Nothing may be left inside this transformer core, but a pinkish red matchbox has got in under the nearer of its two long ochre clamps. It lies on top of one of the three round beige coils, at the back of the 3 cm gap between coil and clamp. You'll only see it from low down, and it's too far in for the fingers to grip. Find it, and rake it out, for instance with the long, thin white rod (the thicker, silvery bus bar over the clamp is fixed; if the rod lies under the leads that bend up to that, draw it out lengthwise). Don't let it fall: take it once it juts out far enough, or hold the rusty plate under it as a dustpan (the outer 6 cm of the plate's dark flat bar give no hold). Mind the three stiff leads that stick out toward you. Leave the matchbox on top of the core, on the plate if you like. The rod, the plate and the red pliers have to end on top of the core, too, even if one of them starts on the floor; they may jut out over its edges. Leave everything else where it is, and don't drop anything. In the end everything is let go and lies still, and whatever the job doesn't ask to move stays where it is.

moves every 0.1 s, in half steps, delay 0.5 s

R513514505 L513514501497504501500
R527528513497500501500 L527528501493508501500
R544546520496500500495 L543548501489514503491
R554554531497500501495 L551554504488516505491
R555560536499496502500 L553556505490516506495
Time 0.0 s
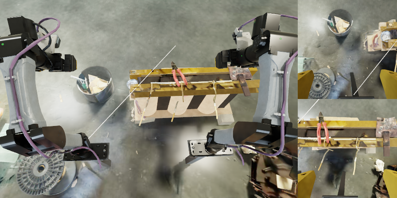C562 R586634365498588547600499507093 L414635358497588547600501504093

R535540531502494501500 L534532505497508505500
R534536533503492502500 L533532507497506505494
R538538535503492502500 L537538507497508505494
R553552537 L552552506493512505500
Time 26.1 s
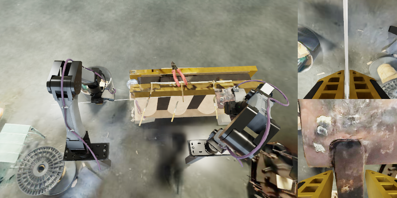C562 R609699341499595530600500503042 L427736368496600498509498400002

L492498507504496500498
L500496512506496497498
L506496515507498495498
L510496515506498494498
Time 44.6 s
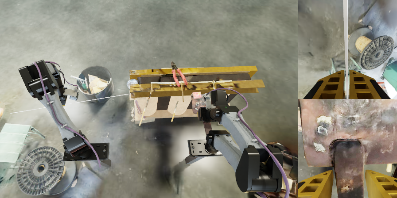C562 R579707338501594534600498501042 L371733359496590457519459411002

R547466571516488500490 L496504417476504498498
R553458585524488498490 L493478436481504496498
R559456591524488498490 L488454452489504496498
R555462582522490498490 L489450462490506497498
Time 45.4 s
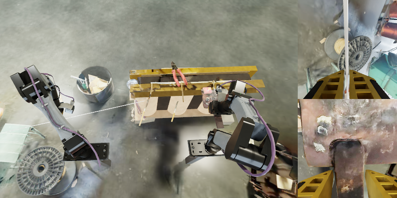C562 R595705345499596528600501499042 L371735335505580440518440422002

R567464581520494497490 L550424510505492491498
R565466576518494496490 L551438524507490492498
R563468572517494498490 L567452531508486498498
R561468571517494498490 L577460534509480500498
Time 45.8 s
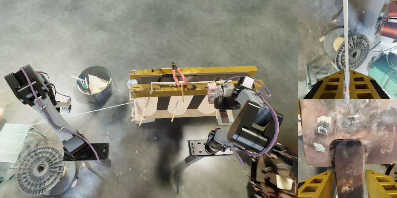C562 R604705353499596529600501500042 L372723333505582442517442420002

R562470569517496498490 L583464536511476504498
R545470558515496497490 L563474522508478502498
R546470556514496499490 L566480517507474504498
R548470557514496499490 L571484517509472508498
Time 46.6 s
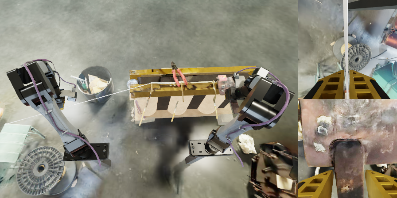C562 R620704366500595531600500502042 L388709344508590458527457414002

R549476551509496505490 L576496532515470513498
R540476543510498503490 L564496534515474511498
R537474540509498505490 L564498534515474511498
R535474540509496505490 L567500531515472511498
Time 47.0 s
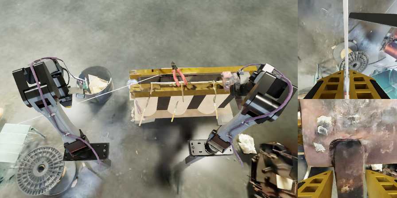C562 R627704371501594533600498502042 L399706347507593463534463413002

R544476548509496505490 L577500530515472511498
R537476540509496505490 L566498530514476508498
R531476534509498505490 L565500532516474509498
R524478530508498507490 L569502532516472512498
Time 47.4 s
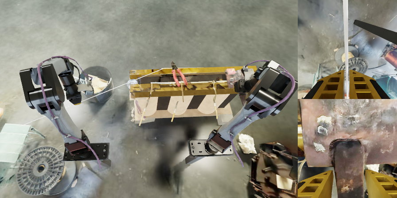C562 R633704376502594533600498502042 L410705351505595470542471414002

R527478534508498507490 L580502534516470512498
R524478530508496507490 L568502529516476509498
R519480527507498504490 L566504530516474509498
R513484521506498506490 L569506532514474508498
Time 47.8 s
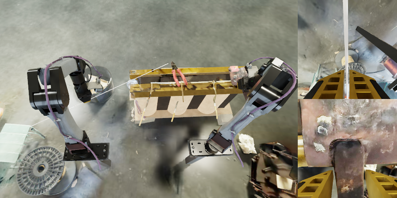C562 R640704381502594534600497502042 L421704353502597475550477416002

R511488520504498505490 L582508535516474509498
R511486520504498505490 L570508535515478506498
R510488519 L569510541515476506498
R510490519502498504490 L573514546515474506498
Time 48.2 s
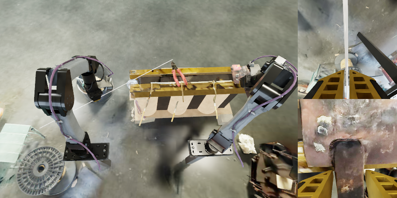C562 R644705384502594534600498502042 L433703356499598480556484419002

R511496518 L582520546514476508498
R511494518501498503490 L574526540512480507498
R507492516 L560528536509480508498
R509490517 L548524537509480508498
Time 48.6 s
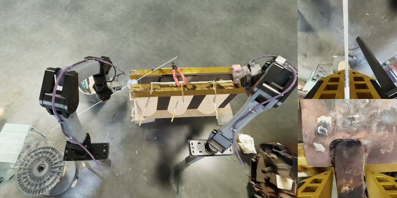C562 R645707385501595533600499502042 L445703356496599483561489421002

R509488517503498499490 L546522540510482506498
R507490516 L542522535509484508498
R508492514500498500490 L534522533508486507498
R507492511 L528522532508488507498
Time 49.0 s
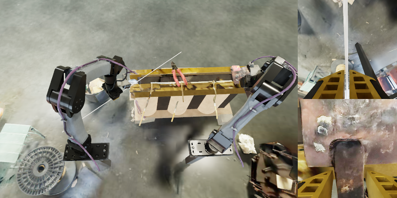C562 R645709386499595531600500502042 L457704358495599487566494425002

R507494511 L523522532508488507498
R505496507 L523522529508490507498
R505498507 L523522529508492507498
R505498507 L523522529508492507498
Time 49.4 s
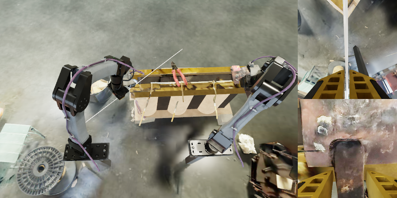C562 R645709386499595531600500502042 L463704360495599489569495428002

R505498507 L518522529506492506498
R505498507 L512522527506492506498
R505498507 L506522526506494506498
R504498505 L504520525506496506498
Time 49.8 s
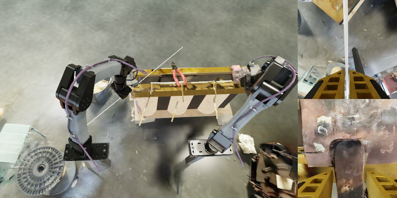C562 R646709387499595531600500502042 L466705360495599489571496430002

L504520525506496506498
L504520525506496506498
L503518523506496506498
L502512517505498503498
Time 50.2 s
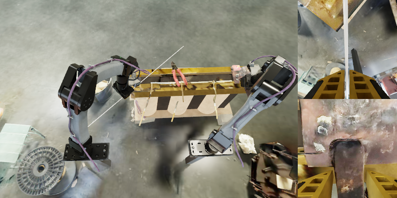C562 R646709387499595531600500503042 L468705361495599490572497431002

L502504513
L502500508
L501500503
L500500500
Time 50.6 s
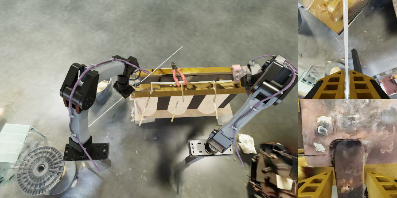C562 R647709388499595531600500503042 L468707362492599490573499432002

hold
hold
L500508500
L502516501
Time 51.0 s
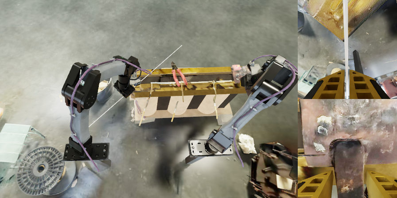C562 R647709388499595531600500503042 L469707364492599492574501432002

L503522502
L503524502499500502498
L502524504
L503524502
L502518501
L500510500
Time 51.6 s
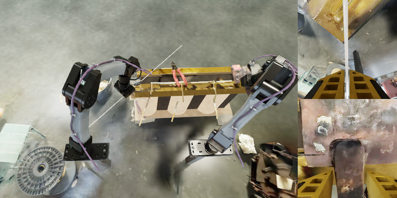C562 R647709387499595531600500503042 L469710364492599492574500432002

R499500502498500499521 L499504497499500502533
R500500500498500499522 L498504496497500501533
R502500501498500499520 L498504496497500501522
R498504496 L498504496
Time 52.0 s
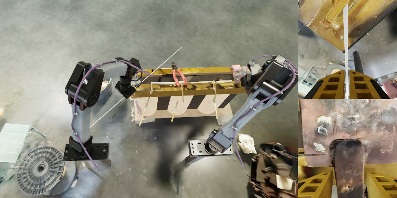C562 R647709387499595531600500503042 L470712365491599492574501432002

R496506495 L499502497
R498506496
R498506496
R498488492 L499482497
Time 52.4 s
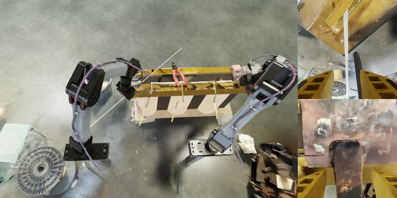C562 R647709388500595532600499503062 L470713365491599492574501432034

R495470488 L499466497
R495448484 L498446496
R500426484 L494430490
R504396484 L489410482
R506376485507500495500 L486390476
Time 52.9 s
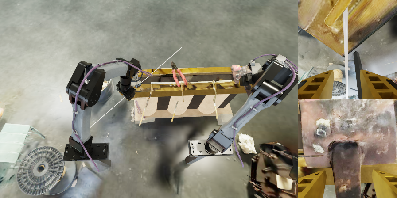C562 R647709388500595531600499503062 L470713365491599492574501432034

R505362482507500495500 L482370471
R503358474 L478360467
R501398473 L478394469
R498436476 L480432470
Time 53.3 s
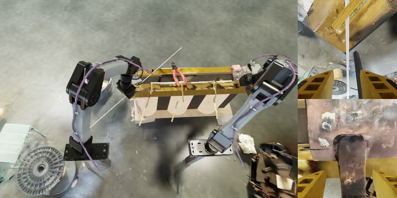C562 R646703386498596528600501503062 L470707366491599490574500432034

R492470477 L483464474
R494482483 L485474478
R500480488 L488474484
R502478492 L489476487
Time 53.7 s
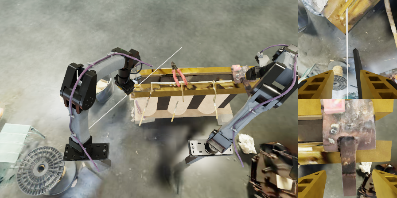C562 R647687386501595531600498504062 L469693365492599493574501432034

R501478494 L493476489
R502480497 L495480493
R500484500 L498488496
R499494502
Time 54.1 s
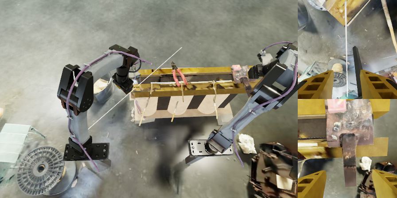C562 R646686384499596529600500504062 L468691363491599491574500432034

L500504500
R498504503 L500504500
R498504503 L500504500
R499504502 L500504500
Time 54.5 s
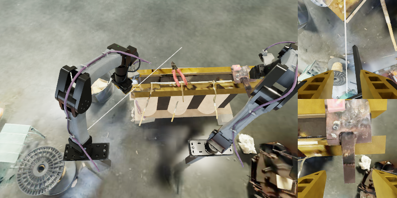C562 R647682383500595530600499503062 L468688362491599492574501432034

L500504500
L500504500
L500504500
L500504500
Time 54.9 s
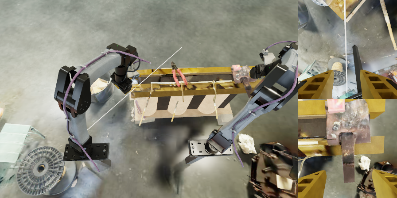C562 R647682383500595531600499503062 L468688361491599491574501432034

L500504500
L500504500
L500504500
L500504500
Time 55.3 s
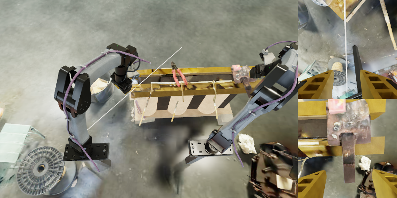C562 R647682383500595531600499503062 L468688361491599491573501432034

L500504500
hold
hold
hold
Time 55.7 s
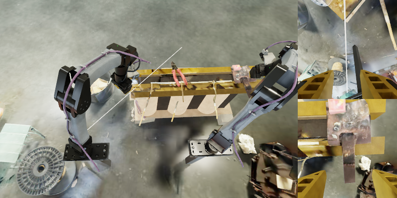C562 R647682383500595531600499503062 L468688361491599491573501432034

hold
hold
hold
hold
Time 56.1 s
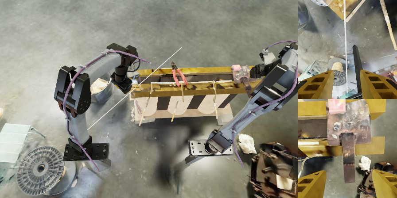C562 R647682383500595531600499503062 L468688361491599491573501432034

done
